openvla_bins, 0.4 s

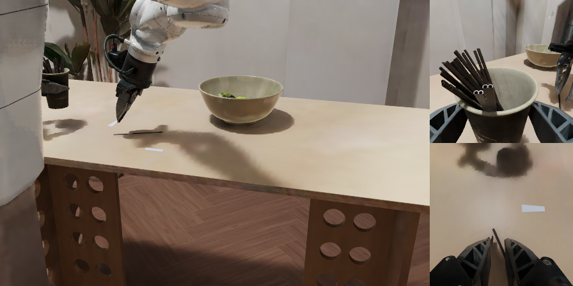R -230 -65 1214, -39 80 46, 28 -38 88, 15. L -399 -145 1252, 79 2 62, 58 32 -75, 63. Camera 450, 0 -92 -38

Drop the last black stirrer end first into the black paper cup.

130 138 131 126 129 124 47 128 128 128 128 128 128 169
